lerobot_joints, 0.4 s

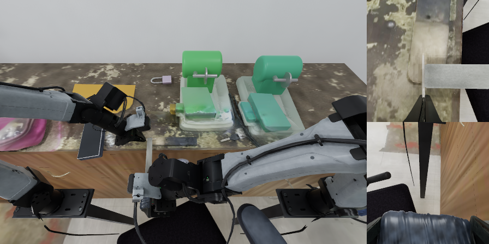R joints 87 115 66 6 -3 -8, 16 113 40, -2 73 -68, 99 8 6, 77. L joints -35 90 40 -17 27 42, 210 158 24, 2 -58 -82, -99 -11 6, 1. Camera -80 6 535, 58 0 -81, 0 -100 0
{"right_j1.pos": 87.2, "right_j2.pos": 115.1, "right_j3.pos": 65.8, "right_j4.pos": 6.2, "right_j5.pos": -3.2, "right_j6.pos": -7.6, "right_grip.pos": 78, "left_j1.pos": -35.3, "left_j2.pos": 90.0, "left_j3.pos": 40.4, "left_j4.pos": -17.4, "left_j5.pos": 27.5, "left_j6.pos": 41.7, "left_grip.pos": 1}

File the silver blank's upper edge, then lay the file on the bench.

{"right_j1.pos": 87.0, "right_j2.pos": 113.0, "right_j3.pos": 63.6, "right_j4.pos": 8.2, "right_j5.pos": -2.7, "right_j6.pos": -7.1, "right_grip.pos": 62, "left_j1.pos": -35.3, "left_j2.pos": 90.4, "left_j3.pos": 40.2, "left_j4.pos": -18.3, "left_j5.pos": 27.5, "left_j6.pos": 41.8, "left_grip.pos": 0}
